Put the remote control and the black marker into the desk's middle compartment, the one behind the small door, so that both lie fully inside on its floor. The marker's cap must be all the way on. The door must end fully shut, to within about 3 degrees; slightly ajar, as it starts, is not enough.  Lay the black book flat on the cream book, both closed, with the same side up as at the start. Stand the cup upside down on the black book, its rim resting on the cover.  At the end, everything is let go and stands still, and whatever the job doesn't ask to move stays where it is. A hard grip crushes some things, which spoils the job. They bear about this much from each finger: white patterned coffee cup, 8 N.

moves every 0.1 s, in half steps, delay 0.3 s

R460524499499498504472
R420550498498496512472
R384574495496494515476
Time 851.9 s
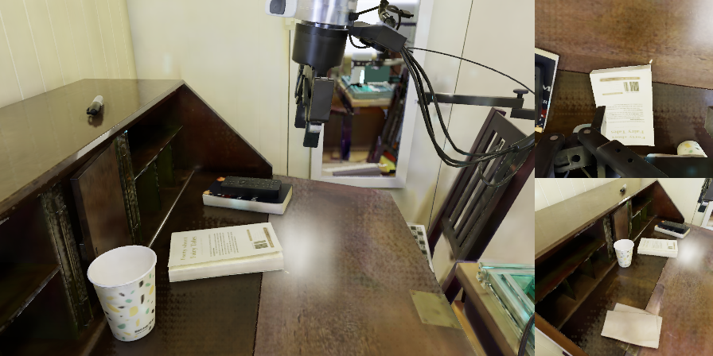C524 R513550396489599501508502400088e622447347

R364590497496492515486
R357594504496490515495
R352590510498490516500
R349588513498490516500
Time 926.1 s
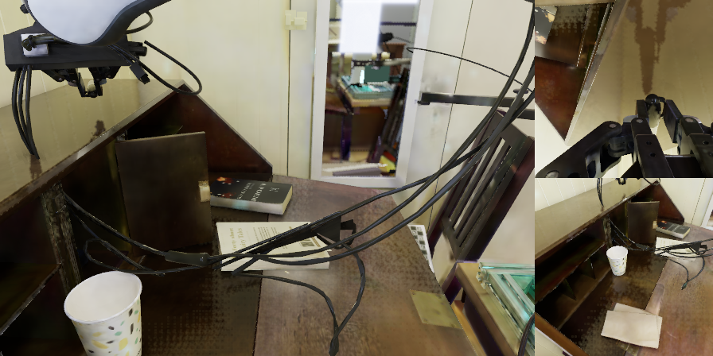C524 R425532411481577561405502467021e554477336

R600448464466432463490
R605450458463430460490
R606456454463430460490
R601462453464430461490
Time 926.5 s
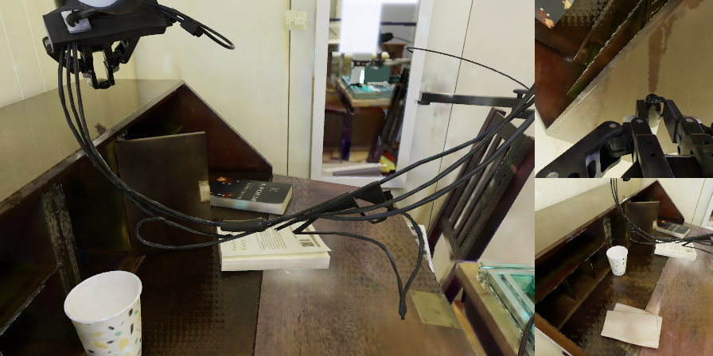C524 R434526410480584550420515441021e561470340

R594476455465430460490
R588486457467430461490
R579500461467430461490
R573506463470432461490
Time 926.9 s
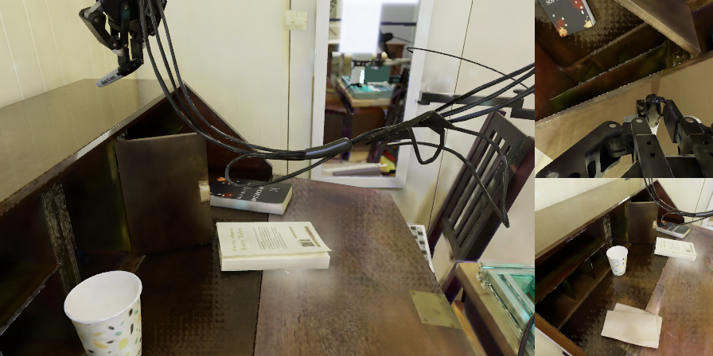C524 R448519406485594530450519416021e570462345

R564518461469430465490
R558528459469430468490
R539554454473436486490
R521578451473444502490
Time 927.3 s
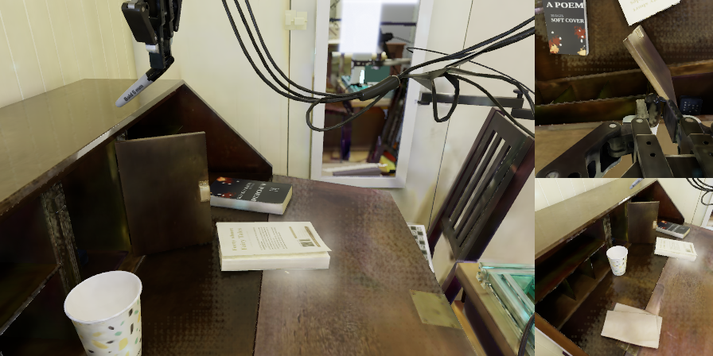C524 R461521401499599513487513402021e573460348

R505604445477458523490
R496616441477468538490
R496620438477476548490
R501618434476480550490
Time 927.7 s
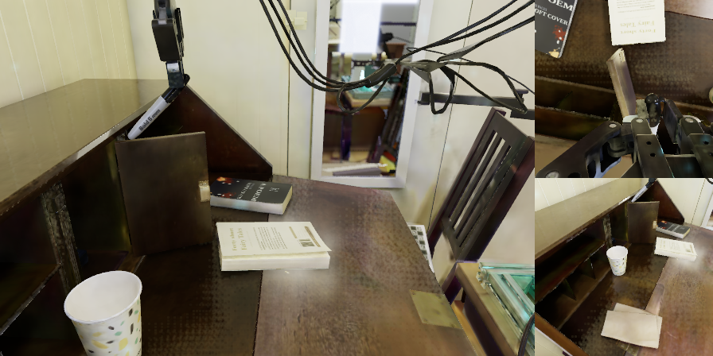C524 R464531395501600503518502402021e575459349

R505614435477484551490
R504612440479484552490
R501614444480488551490
R497618452483490550490
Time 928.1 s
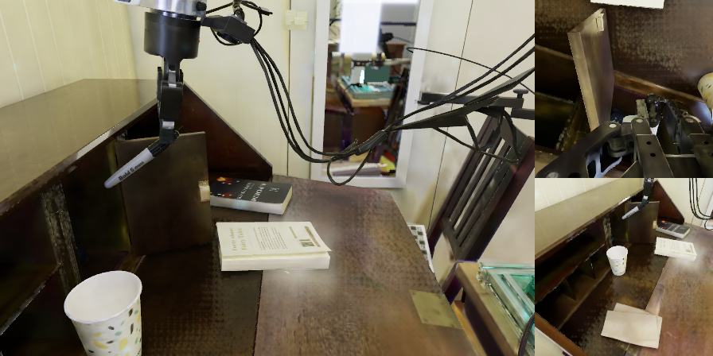C524 R459551387479597492532499405021e580456348

R492620468488500541490
R482626484494508531490
R469630501499520517490
R456632511501528508490
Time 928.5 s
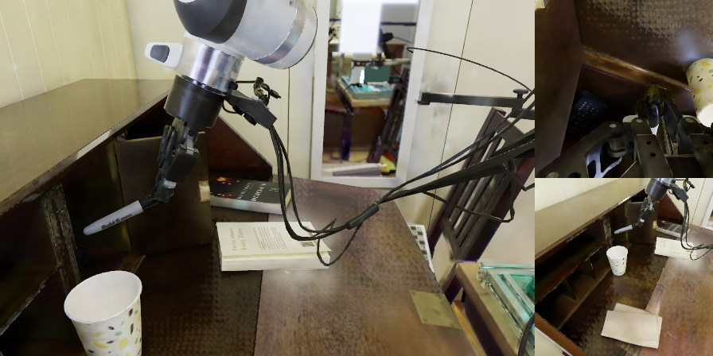C524 R458569376456587479540498408021e579457348

R435614515501530508490
R412596517497530513490
R394568518495526519490
R386550522496522525490
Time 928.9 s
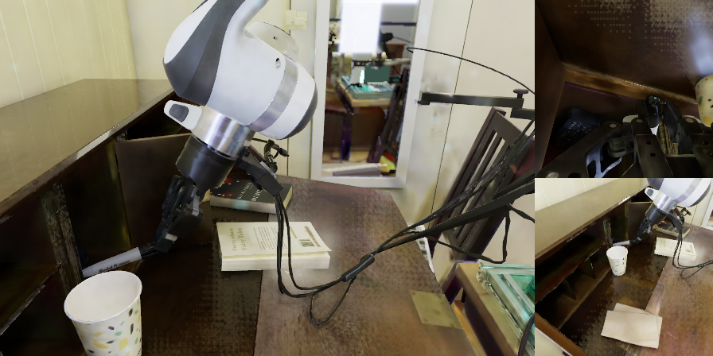C524 R456588373449584483532500405021e570463348

R382536524495518529490
R380530522495516529490
R392526524496514525490
R405524524498512519490
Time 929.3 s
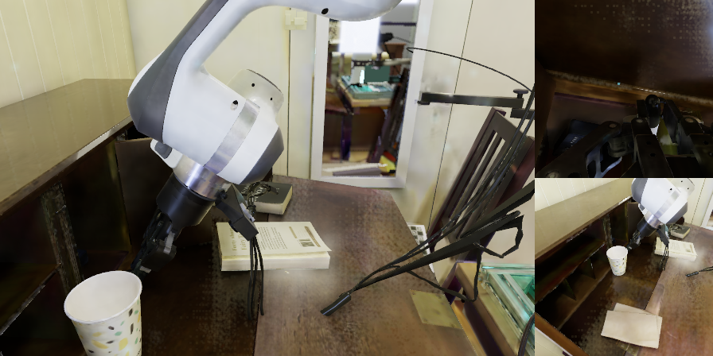C524 R443596371440578485524500403021e559472349

R418522519497512513490
R428520517498510509490
R441518517499510507490
R451516517501510506490
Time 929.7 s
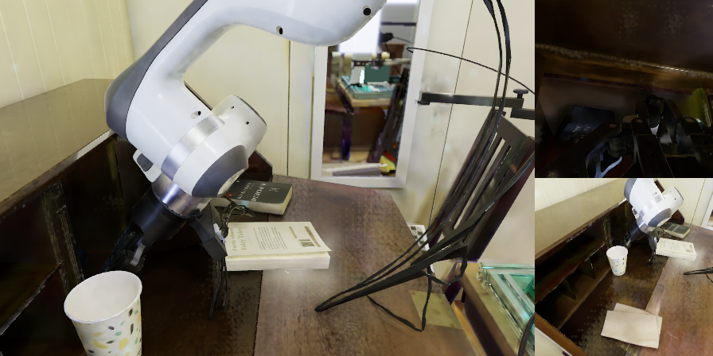C524 R431599371432572485521500402021e553480351

R465514518499510504490
R475510519500508503490
R482508519500508503490
R488508518502508501490
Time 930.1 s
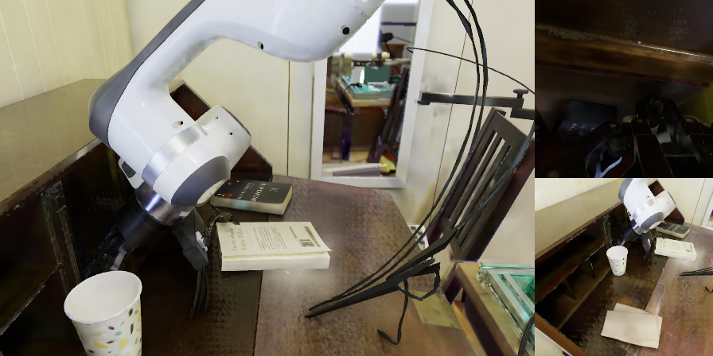C524 R425600370430570485521500402021e550484351

R491508518500508500490
R491508518500508500490
R490508515500508500490
R493506512499506502490
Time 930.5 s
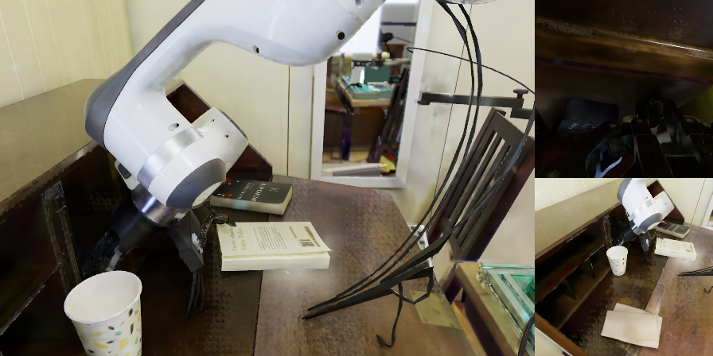C524 R424600371430569485520500402021e549486352

R497504508
R499500504
hold
hold
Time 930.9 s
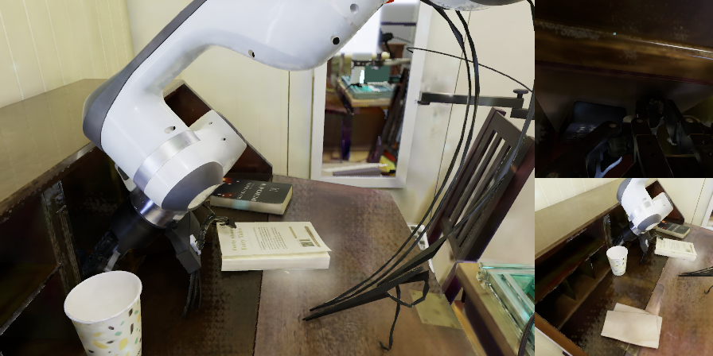C524 R423601372429569487517499401021e548487352

hold
R503500500500500500514
R502500497500500500509
R502500497500500500509
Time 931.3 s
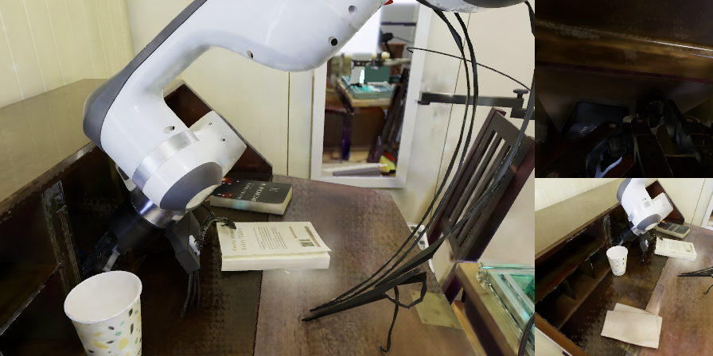C524 R422601373429569488517500401021e548487352

hold
hold
hold
hold
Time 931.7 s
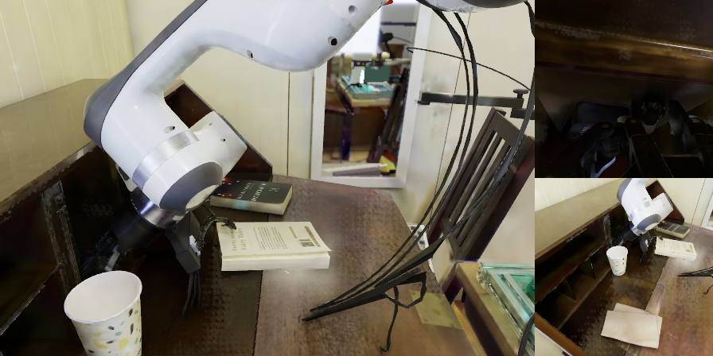C524 R423601373428569488517500401030e548487352

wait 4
R520486503
R541472507
R559462509501502496500
R571450510501504493500
R570446505499506492500
R567450499500508490500
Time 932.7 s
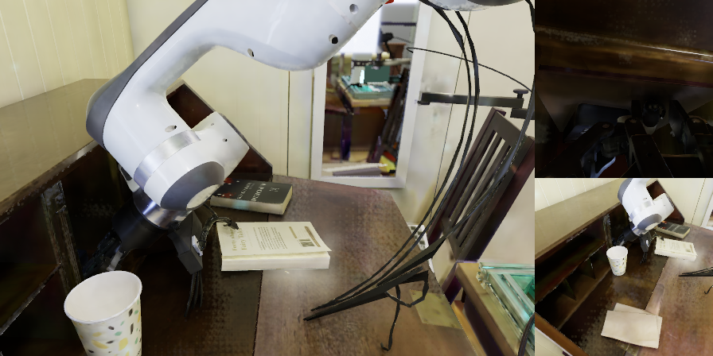C524 R425601374429569489516500401030e549485352

R557462496497506490500
R546472493497504490500
R533482493498502493500
R525486494
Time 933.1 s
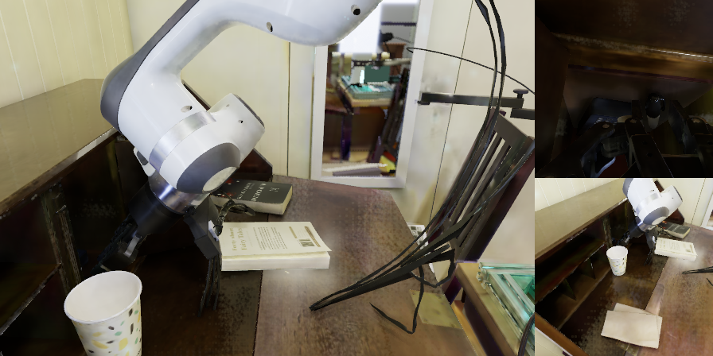C524 R432595376431572493512501401030e553479352

R518490494
R515490494
R512488494
R512488494
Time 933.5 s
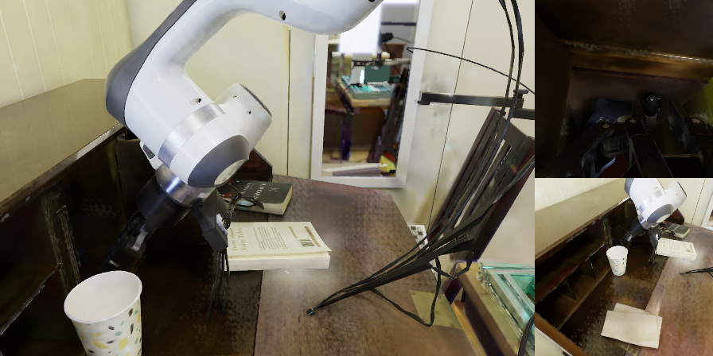C524 R435594376432573493512501401030e555477351

R509488495
R507490495
R504494495
R502500497
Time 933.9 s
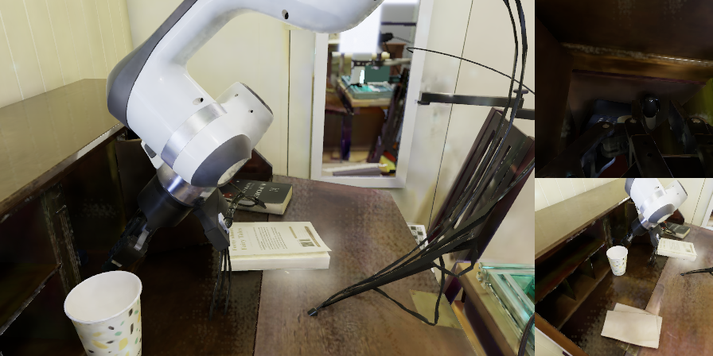C524 R436593376432573493511501401030e556476351

hold
R499504502
R498502503
R496502505
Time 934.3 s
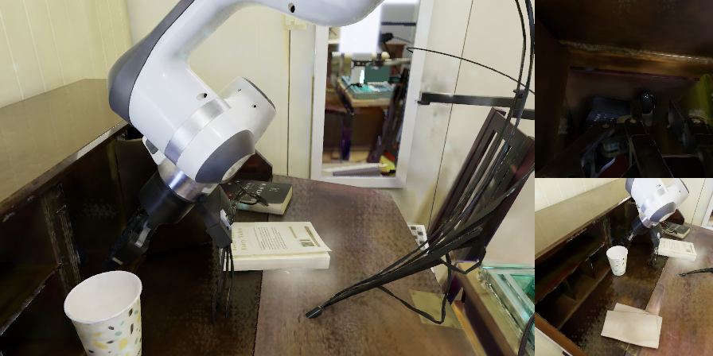C524 R437592375433574492511500401030e557474351

R495502503
R496502502
R494502501
R496502499
R496502499
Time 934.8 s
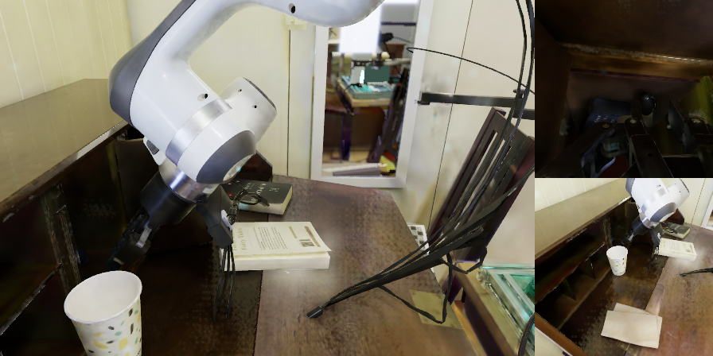C524 R437592375433574493511500401030e557474351

R496502499
R494502501
R525482504499502492540
R553462507502502481540
R582444506501502473540
R606428502502504468540
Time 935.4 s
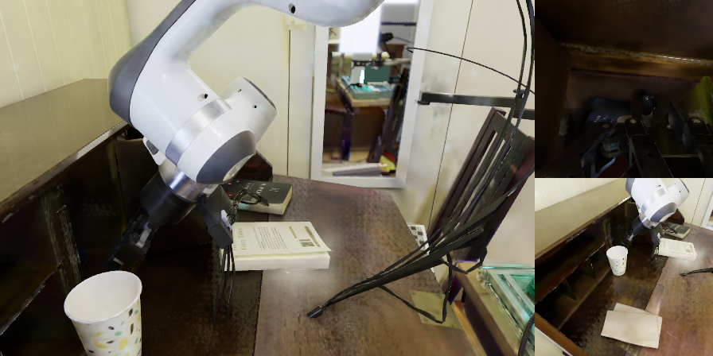C524 R437592375433574493511500401033e558473350

R624418504502504468536
R637416511499502469527
R636426521497500472518
R627436529496500476509
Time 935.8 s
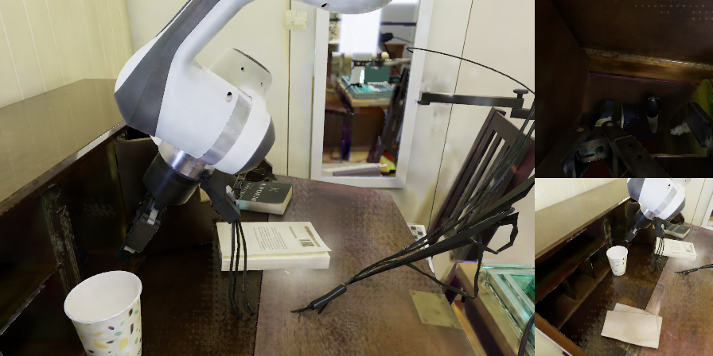C524 R445585379444583496510502401070e564467348

R616446533496498479500
R589462520497498485500
R580462518497498488500
R579460519497496488500
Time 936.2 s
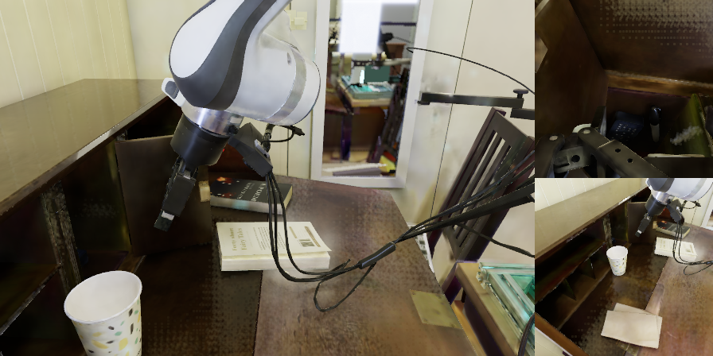C524 R460575385456590497510502401088e577458346

R583456527498496486500
R569460519497496488500
R560454534497498490500
R554452545497496490500
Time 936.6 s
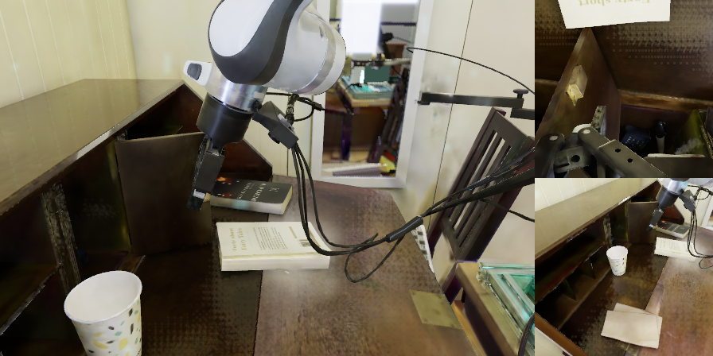C524 R471571390463593497511501401088e585454348

R553450555499496489500
R514454557499496492500
R471456553
R456468536
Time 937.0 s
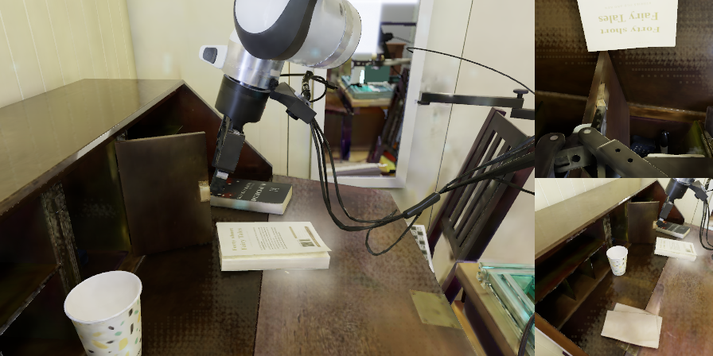C524 R478566398468595497512501401088e590452350

R434484506
R420500482
R430506475
R452506454
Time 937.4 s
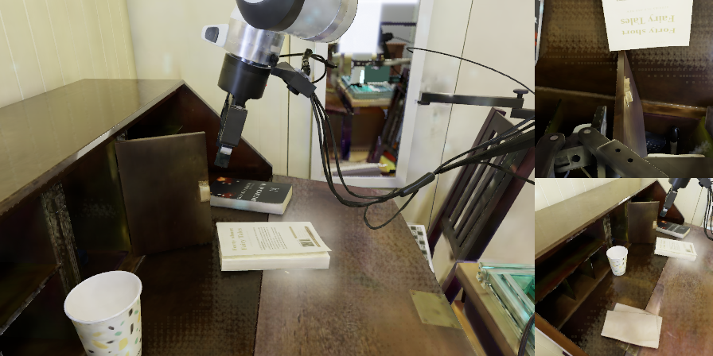C524 R476560404469595497512500401088e590452350

R479504440
R495500419
R503496406498498503500
R510494413
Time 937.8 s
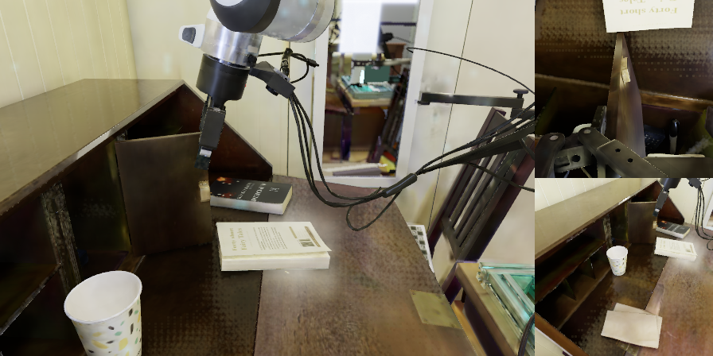C524 R469561399470595497513501401088e586454349

R506490408498496509500
R500486406499494514500
R497486413499494514500
R485488409498496516500
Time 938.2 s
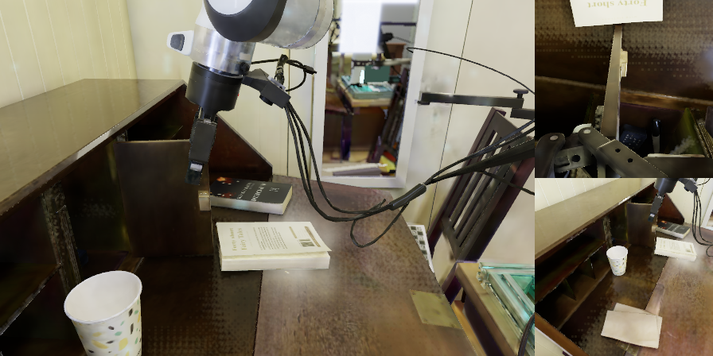C524 R468563387470595496513500401088e587453347

R474488408496496518500
R472488416496496518500
R458490421496496518500
R447492425496498518500
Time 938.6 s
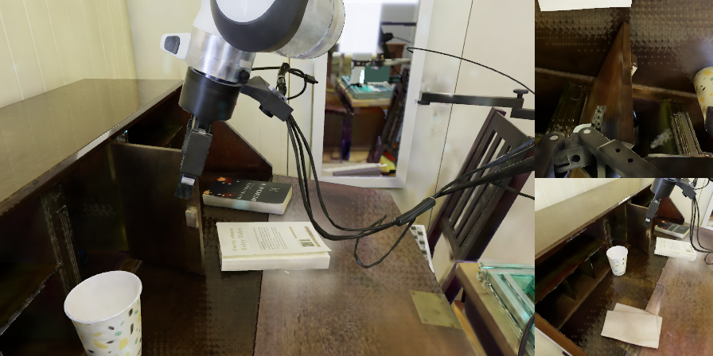C524 R466562375465594495515500401088e589452346

R449494439498498516500
R437498448498498516500
R425502453498496516500
R434500468497496513500
